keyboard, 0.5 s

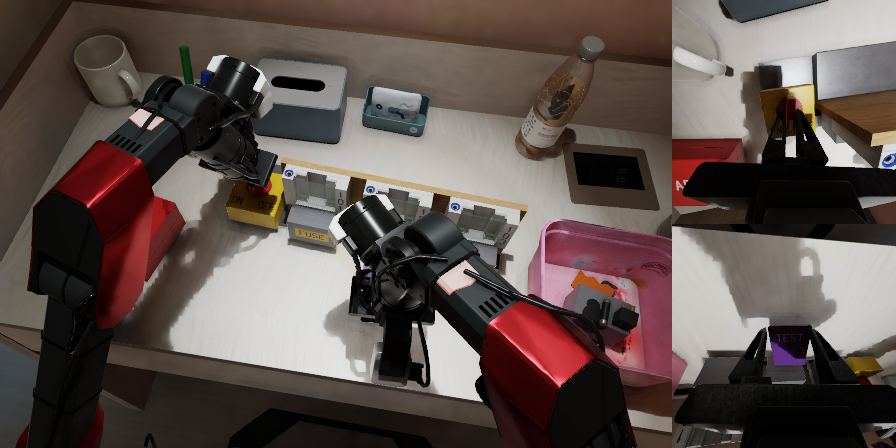R 62 643 236, -8 99 13, -99 -10 10, 53. L -121 614 444, 17 93 33, 93 -4 -38, 10. Camera 692, 0 86 51, 100 0 0

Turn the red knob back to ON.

R> x41 L> d1 i6 e33 j12 x10
